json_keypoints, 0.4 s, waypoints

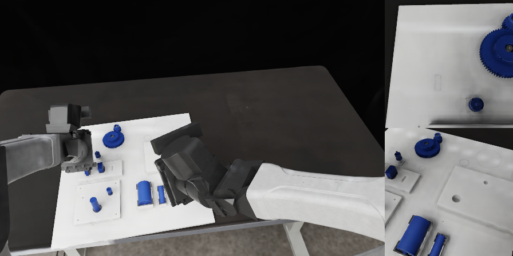R 255 -16 121, 72 32 -62, 40 -91 -1, 34. L 397 219 38, 60 5 -80, 4 -100 -3, 7. Camera -117 0 707, 68 -9 -73, -14 -99 -1
{"right": {"points": [168.5, -54.6, 194.6, 243.6, 9.2, 120.9, 265.6, -40.7, 120.4]}, "left": {"points": [324.9, 213.5, 133.8, 397.8, 205.6, 37.9, 396.8, 232.4, 38.7]}}

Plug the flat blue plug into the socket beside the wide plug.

{"right": {"points": [168.1, -55.3, 193.5, 243.0, 8.2, 119.3, 264.9, -41.3, 118.9]}, "left": {"points": [323.4, 213.4, 123.1, 395.1, 209.1, 26.4, 394.3, 229.1, 27.0]}}
